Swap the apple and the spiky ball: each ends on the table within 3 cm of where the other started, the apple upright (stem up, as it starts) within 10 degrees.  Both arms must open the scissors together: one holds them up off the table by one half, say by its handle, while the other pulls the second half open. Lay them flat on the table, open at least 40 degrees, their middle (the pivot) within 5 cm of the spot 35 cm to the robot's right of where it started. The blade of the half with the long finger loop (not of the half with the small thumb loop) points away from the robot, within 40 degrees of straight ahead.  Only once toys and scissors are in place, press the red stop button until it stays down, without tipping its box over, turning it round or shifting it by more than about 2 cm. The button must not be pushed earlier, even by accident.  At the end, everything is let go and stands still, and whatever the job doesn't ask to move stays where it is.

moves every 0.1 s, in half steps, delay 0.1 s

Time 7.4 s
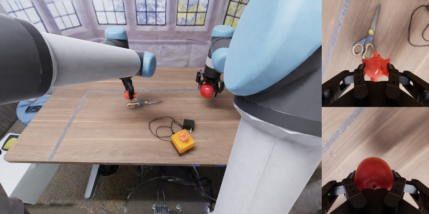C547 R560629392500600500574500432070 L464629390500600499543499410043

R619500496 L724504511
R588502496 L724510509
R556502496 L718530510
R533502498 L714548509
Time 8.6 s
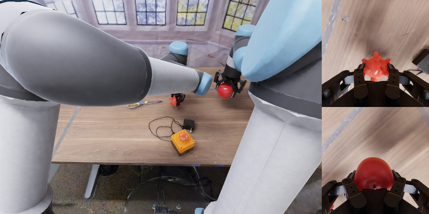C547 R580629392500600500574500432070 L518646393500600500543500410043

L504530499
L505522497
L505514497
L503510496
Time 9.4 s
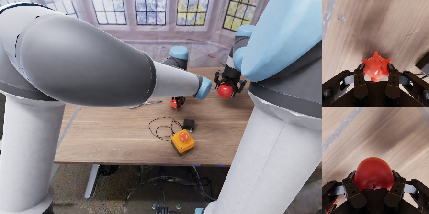C547 R580629392500600500574500432070 L519650393500600500543500410043

hold
hold
hold
hold
L500498500500500500540
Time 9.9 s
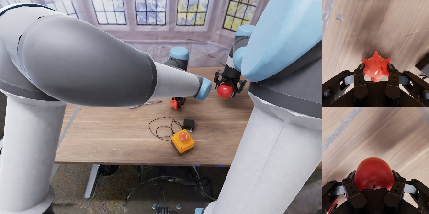C547 R579629392500600500574500432070 L519651392500600500543500410043

L500498500500500500540
L500498500500500500540
L500498500500500500540
L500486500500500500540
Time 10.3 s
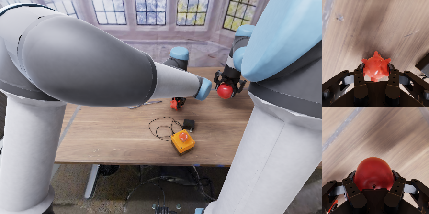C547 R579629392500600500574500432070 L519651392500600499543500410052

L500472500502500500526
L496432499502500500511
L492394500
R486498499 L463362493501496496500
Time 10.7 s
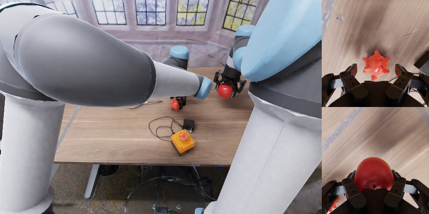C547 R579629392500600500574500432070 L519648392500600499543499410084

R470498498 L432340485501494494500
R429498499 L387350471501482484500
R391496496 L353368460500472476500
R342496495 L322402450500460465500
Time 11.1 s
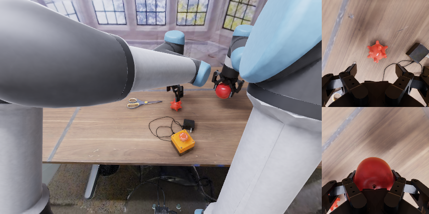C547 R576629392500600500574500432070 L512632390502600499545498411085

R304494492 L305430445500450457500
R278494491 L295452441499442451500
R262494490 L289466440500436447500
R254494491 L287472440500430443500
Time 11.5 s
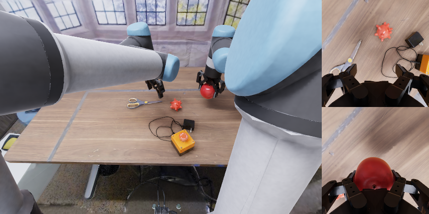C547 R554629392500600500574500432070 L490623384518598500561489421085

R252494490 L285476440499428439500
R250496490 L285478440500424437500
R248496489 L286478438500424437500
R247496491 L286478438500424437500
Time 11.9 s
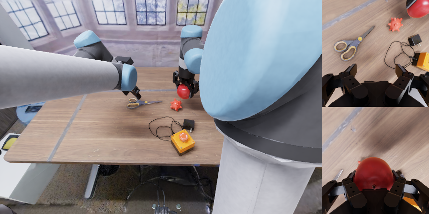C547 R525628391500600500574500432070 L465621377540591508576471442085

R247496491 L286478438499426439500
R247498491 L284478437499428441500
R247498491 L283478439500430443500
R247498491 L289478440499438449500
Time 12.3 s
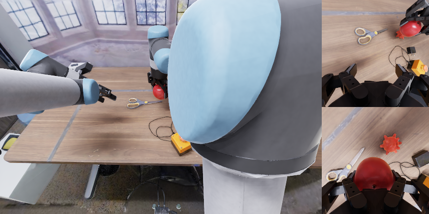C547 R494627390500600500574500432070 L439619370558579523580450467085

R247498491 L297480442501444453500
R248502489 L322484449501454464500
R248506489 L344488455499464471500
R254528491 L380492465500474480500
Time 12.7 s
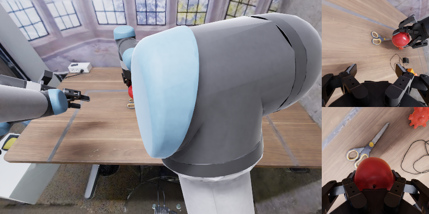C547 R464627389500600500574500432070 L415616363565566537575435486085

R258548489 L411496473501482486500
R294580492 L442496483501490492500
R328608492 L465498491501494496500
R381616494 L478498496
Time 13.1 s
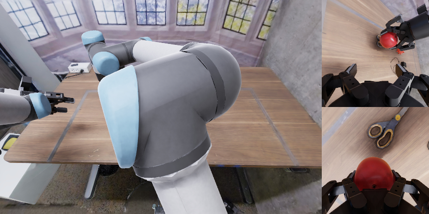C547 R436632388500600500574500432070 L404616360566562543571430493085

R424618494 L488498498
R458598496 L492498500
R478580498 L494498501
R490558500 L496498501
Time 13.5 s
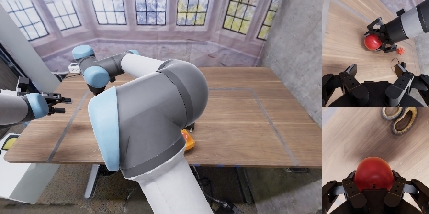C547 R424645388500600500574500432070 L402616359566562543570429493085

R496546501
R498534500
R500524498
R502516498
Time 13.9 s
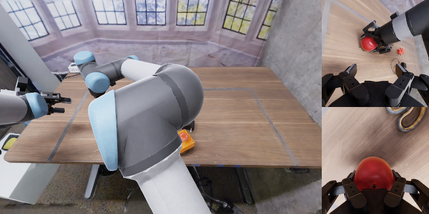C547 R423650388500600500574501432070 L402615359566562543571429493085

R502512498
R502510498
R502510498
R502508498
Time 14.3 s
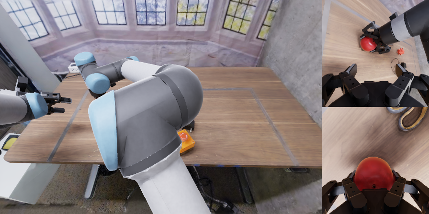C547 R423650388500600500574501432070 L402615359566562544571429493085

R502506498
R502504498
hold
hold
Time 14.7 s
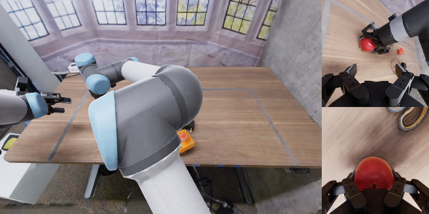C547 R423652388500600500574500432070 L402615359566562544571430493085

hold
hold
R500498500500500500515
R500498500500500500515
R500498500500500500515
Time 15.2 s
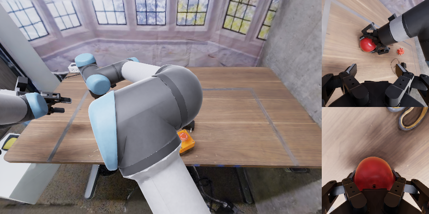C547 R423652388500600500574500432070 L402615359566562544571430493085

R500498500500500500515
R500486500500500500514
R500474500
R500440502
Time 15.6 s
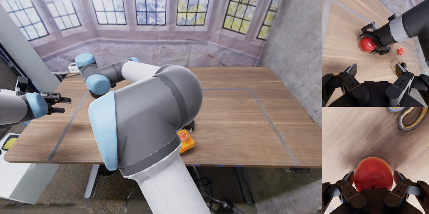C547 R424652387500600500574500432085 L402615360566562544571429493085

R500406502
R521370506502520500500
R545346510502538500500
R592372517502564500500
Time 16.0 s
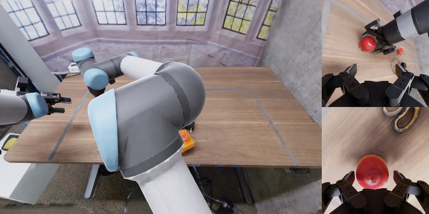C547 R424644387501600499572499431085 L402615359566562543571429493085

R634408523502582500500
R656452525502588500500
R666484525502588500500
R652502522502574502500
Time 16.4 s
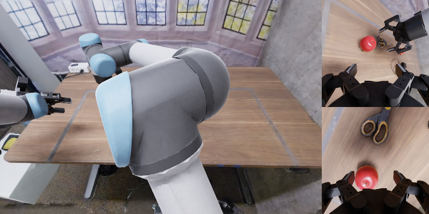C547 R438633389501600499549499413085 L402615359566562543571429493085

R635508519502560502500
R603508515502542502500
R577504510502528502500
R548500507502518500500
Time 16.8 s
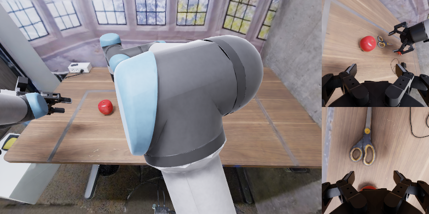C547 R454634392501600499524499403085 L402615359566562543571429493085

R528496505502510500500
R513492505
R507490503
R503490505
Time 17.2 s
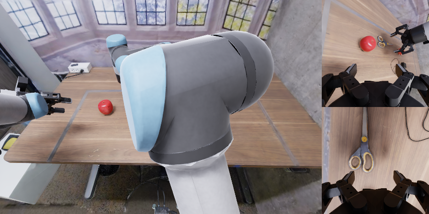C547 R459635392501600499519499402085 L402615359566562543571429493085

R501490504
R501490504
R502492502
R500494502
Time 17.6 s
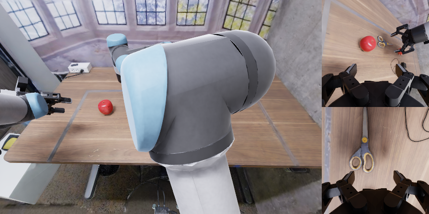C547 R459635392500600500518500402085 L402615359566562543571429493085

hold
hold
hold
hold
R500518500500500500460
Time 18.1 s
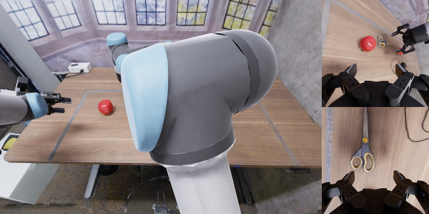C547 R459634392500600500518500402085 L402616359566562543571429493085

R500532500500500500460
R502562500500500500460
R504588501
R504592499498500500460
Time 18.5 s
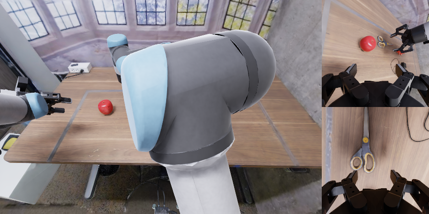C547 R459636393500600501518501402065 L402616359566562543571429493085

R504586499498500500460
R504564499498500500471
R503546496498500500471
R503530496498500500481
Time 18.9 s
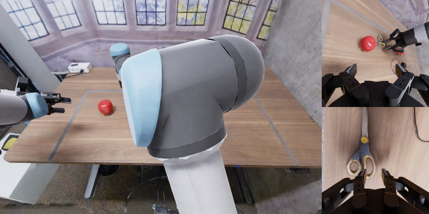C547 R460645393500600501518501402028 L402616359566562543571429493085

R501522496498500500495
R501518496
R501516496
R501514496
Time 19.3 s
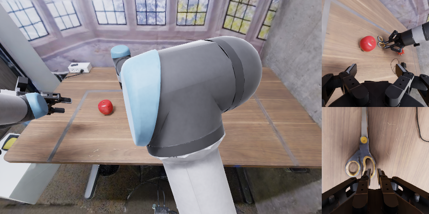C547 R460646393500600501518501402016 L402616359566562543571429493085

R500510498
R500504498
hold
hold
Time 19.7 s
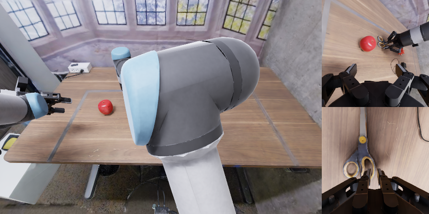C547 R460648393500600500518500402016 L402616359566562543571429493085

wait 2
R500504500
R500512500
R500520500
R500528502
R500530502
R500532502
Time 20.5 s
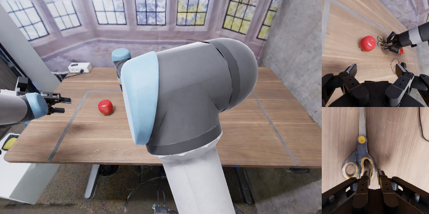C547 R460650393500600500518500402016 L402616359566562543571429493085

R500524500
R500516500
R500510500
R500506500
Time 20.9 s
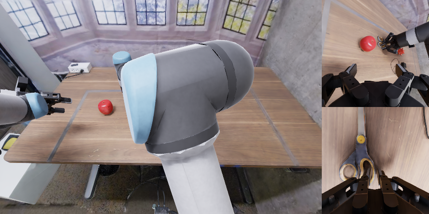C547 R460653393500600500518500402016 L402616359566562543571429493085

hold
hold
hold
hold
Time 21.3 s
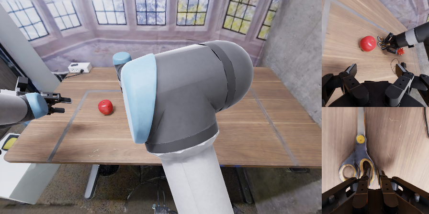C547 R460654393500600500518500402016 L402616359566562543571429493085

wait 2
R500498500500500500484 L500500500500500500460
R500498500500500500484 L500500500500500500460
R500498500500500500484 L500500500500500500460
hold
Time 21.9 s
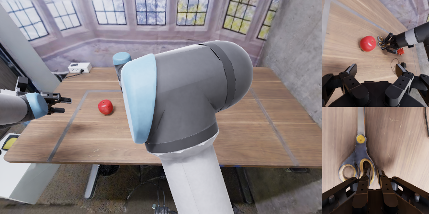C547 R460654393500600500518500402012 L402616359566562543571429493080

R500498500500500500491 L500500500500500500464
R500498500500500500491 L500500500500500500479
R500486500500500500491 L513494498500500500493
R500472500 L525488499500500500495
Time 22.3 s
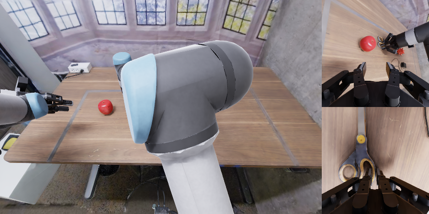C547 R460654393500600500518500402009 L402616359566562543571429493043

R507434497502496502491 L564472496
R513398494504494503491 L597456494
R539374485515470515491 L640438492
R562362471525446527491 L671424489
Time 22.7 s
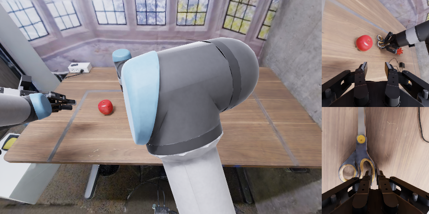C547 R461648392500600500519500402009 L408613359566562543571429493040

R585376461536424537491 L692414487
R597390451545408545491 L704408485
R604412446548400548491 L710408484
R606426445552396550491 L714408485
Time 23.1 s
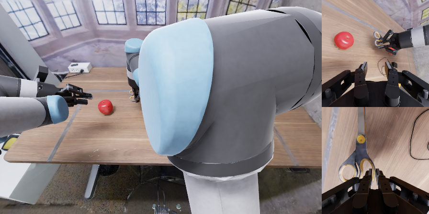C547 R470634388484598509544515411009 L430604358566562543571430494040

R608438443553396553491 L719424494
R609444441553394553491 L723440503
R613446438553396553491 L714476522
R616448436552398550491 L703506536
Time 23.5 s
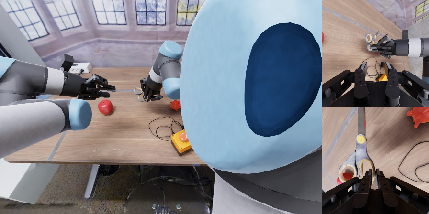C547 R483627381458589515570543443009 L455595358565562543571430494040

R611450439546412545491 L671532542
R606452443541424540491 L642550547
R586460455531444530491 L604550540
R565468465522460522491 L575544534
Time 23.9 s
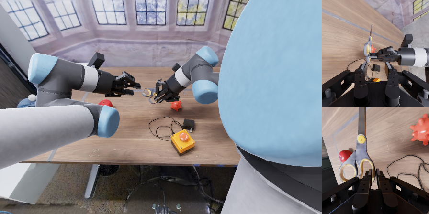C547 R496622374437577510575564482009 L477597363566562543571430493040

R543478477515476515491 L547530523
R525486486509488508491 L528518513
R514490492505494505491 L515508507
R507492497 L509502504
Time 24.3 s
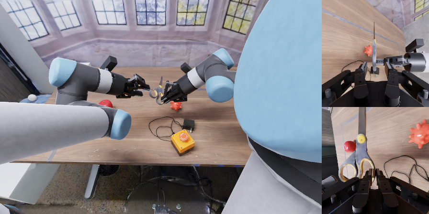C547 R503619370430571507571570496009 L483602366566562543571430493040

R502494498 L506500503
R500494500 L504498503
R500496500
hold
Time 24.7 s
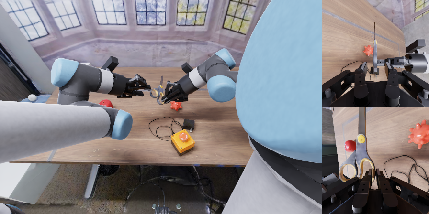C547 R503619370429571507571571497009 L484602366566562543571430493040

hold
hold
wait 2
L506508503500500500490
L513514507500500500490
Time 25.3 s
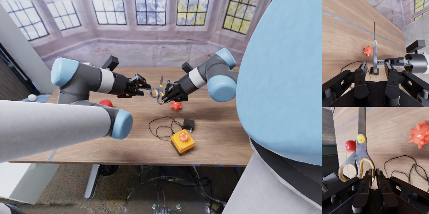C547 R503619370429570507570571497009 L484602366566562543571429493040

L522524512500500500490
L527530517
L529530520
L527528519
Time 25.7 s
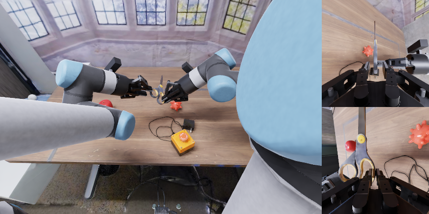C547 R503618370429570507570571497009 L486604368566562543571429493030

L520522514
L513514508
L507508505
L504504503
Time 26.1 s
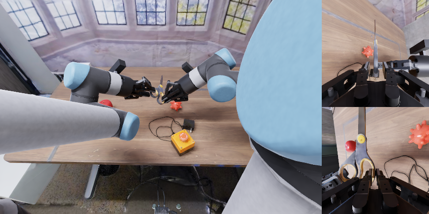C547 R503618370429570507570571497009 L489607370566562543571429493030

hold
hold
hold
L500500500500500500470
L500500500500500500470
